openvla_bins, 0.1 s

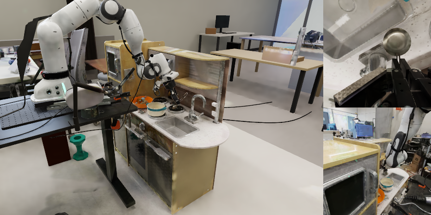R 107 -34 1418, 41 85 33, 2 -37 93, 8. Camera 718, 0 -92 -40

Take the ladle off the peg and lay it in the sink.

125 135 124 125 124 141 0
